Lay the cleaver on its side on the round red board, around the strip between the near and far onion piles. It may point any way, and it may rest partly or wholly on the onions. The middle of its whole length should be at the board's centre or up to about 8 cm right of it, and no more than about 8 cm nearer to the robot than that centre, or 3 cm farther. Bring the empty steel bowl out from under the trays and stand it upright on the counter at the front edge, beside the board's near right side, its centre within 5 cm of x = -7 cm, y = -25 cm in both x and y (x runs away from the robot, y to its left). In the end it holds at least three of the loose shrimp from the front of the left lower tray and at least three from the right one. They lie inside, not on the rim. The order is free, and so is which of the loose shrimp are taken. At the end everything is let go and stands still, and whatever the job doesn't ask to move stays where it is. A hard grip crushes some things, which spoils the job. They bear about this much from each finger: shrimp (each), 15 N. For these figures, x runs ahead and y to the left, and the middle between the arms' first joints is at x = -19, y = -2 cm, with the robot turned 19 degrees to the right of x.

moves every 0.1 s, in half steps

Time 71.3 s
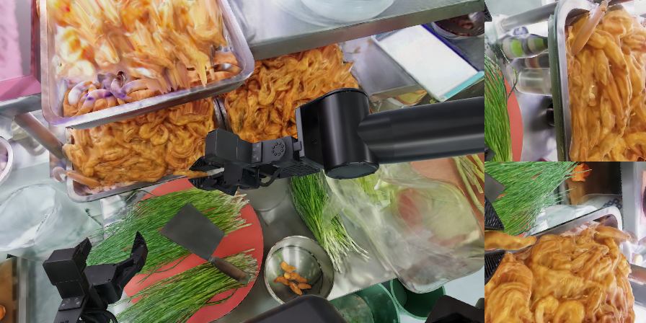C564 R476659316428568516506484599019e600582295 L428675290490556582599498514103e435662164

R614574471483516480500
R609586481482516478500
R609592478481516477500
R609590467482516478500
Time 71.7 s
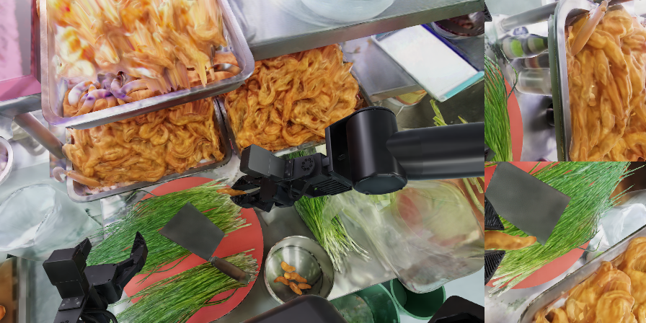C564 R498676312441580514516495599019e610586288 L428675290490556582599498514103e435662164

R605584448484514479500
R602580433486512478500
R595570419489510479500
R592564409492508479500
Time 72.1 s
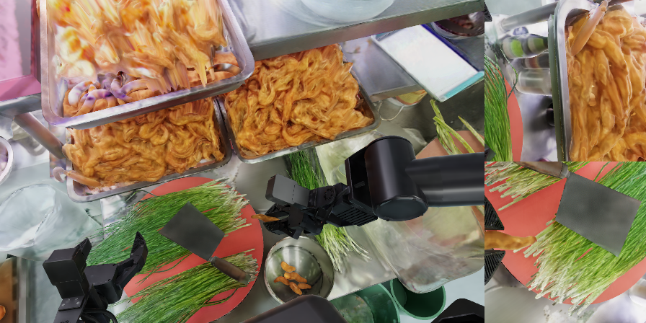C564 R518691299455589512524499597019e619591281 L428675290490556582599498514103e435662164

R587560398492506479500
R585558395493506481500
R584560393491506482500e537542450
R581566392491506482500
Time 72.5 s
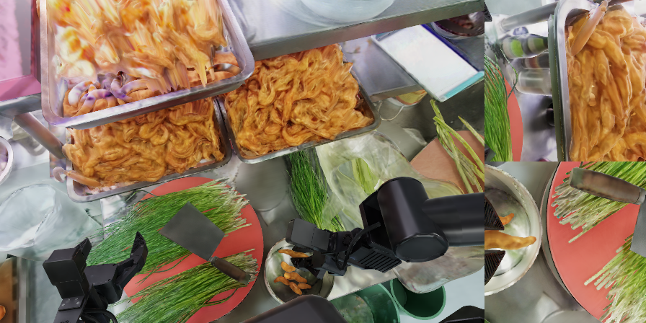C564 R536703280468594511528498596019e625598274 L428675290490556582599498514103e435662164

R561586412492504484500
R543602426491504486500
R522596456493502493500
R505582473492500495500
